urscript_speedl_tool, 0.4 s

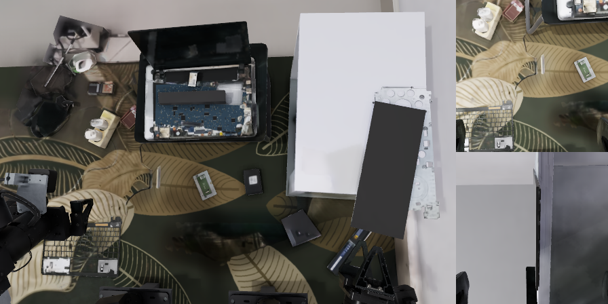R 192 702 -96, 23 0 97, 0 100 0, 98. L -420 646 -3, 1 90 43, 100 1 -3, 98. Camera 1091, -12 98 15, 99 12 0

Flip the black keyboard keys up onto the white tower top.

speedl(in_tool([0.004, -0.002, 0.048, 0.02, -0.01, 0.00]), a=5) # right
rq_move(67) # right
speedl(in_tool([0.000, 0.000, 0.000, 0.00, 0.00, 0.00]), a=5) # left
rq_move(0) # left
